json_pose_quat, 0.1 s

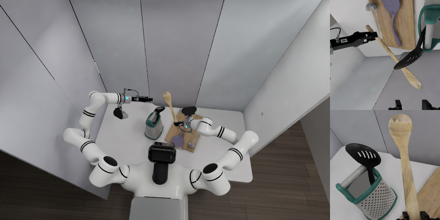R 409 -86 253, 45 39 -81, 39 -90 -22, 24. L 467 110 433, 45 -70 -55, 53 71 -47, 39. Camera -186 -24 1324, 54 2 -84, 7 -100 2
{"right": {"position": [0.409, -0.086, 0.253], "rotation": [0.163, -0.936, -0.160, -0.266], "gripper": 0.024}, "left": {"position": [0.467, 0.110, 0.433], "rotation": [0.331, 0.176, 0.863, -0.339], "gripper": 0.039}}

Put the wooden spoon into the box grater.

{"right": {"position": [0.403, -0.097, 0.289], "rotation": [0.201, -0.915, -0.214, -0.278], "gripper": 0.000}, "left": {"position": [0.470, 0.110, 0.455], "rotation": [0.289, 0.117, 0.869, -0.385], "gripper": 0.040}}
